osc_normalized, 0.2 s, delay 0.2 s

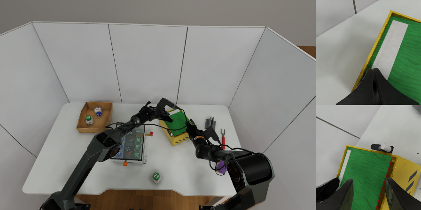R 393 -237 157, 85 6 -52, -41 -56 -72, 39. L 527 -100 108, 55 -43 -72, -62 -79 0, 0. Camera -103 -45 923, 65 -1 -76, 1 -100 2

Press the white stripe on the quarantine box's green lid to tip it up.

[-0.015, 0.041, 0.005, 0.109, -0.038, -0.049, 0.28, -0.001, 0.000, 0.002, 0.000, 0.000, 0.000, 1.00]
